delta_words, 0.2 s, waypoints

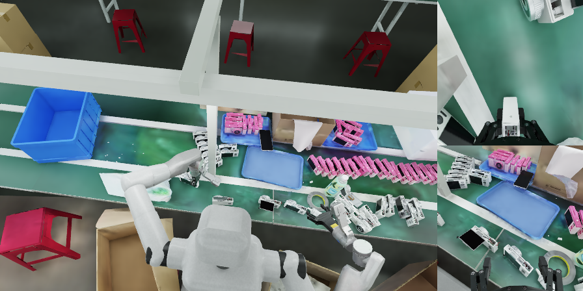R 463 1066 347, -30 52 80, 92 -7 39, 70. L -107 1295 581, 0 100 -1, -41 -1 -91, 22. Camera 1350, 1 84 55, 100 -2 0

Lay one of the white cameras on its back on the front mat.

R left 46 down 1 away 11 tipaway 8 ccw 13 tipright 4 L right 7 up 38 near 8 tipaway 2 cw 6 tipright 2 close 22
